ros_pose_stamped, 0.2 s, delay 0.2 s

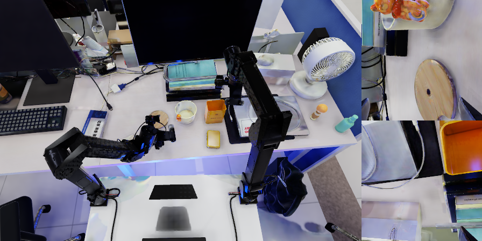R 408 -276 191, 29 -19 -94, 21 97 -13, 88. L 310 61 69, 84 -29 -45, -49 -10 -86, 81. Camera -180 -46 914, 51 1 -86, -1 -100 -2
right_pose: {position: {x: 0.4085, y: -0.2761, z: 0.1909}, orientation: {x: 0.093, y: 0.980, z: -0.081, w: 0.154}}
right_gripper: {position: 0.0875}
left_pose: {position: {x: 0.3102, y: 0.0614, z: 0.0687}, orientation: {x: -0.580, y: 0.624, z: -0.462, w: 0.248}}
left_gripper: {position: 0.0810}

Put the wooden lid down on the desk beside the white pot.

right_pose: {position: {x: 0.4084, y: -0.2762, z: 0.1910}, orientation: {x: 0.092, y: 0.980, z: -0.081, w: 0.154}}
right_gripper: {position: 0.0878}
left_pose: {position: {x: 0.2805, y: 0.0624, z: 0.1333}, orientation: {x: -0.584, y: 0.626, z: -0.453, w: 0.248}}
left_gripper: {position: 0.0816}
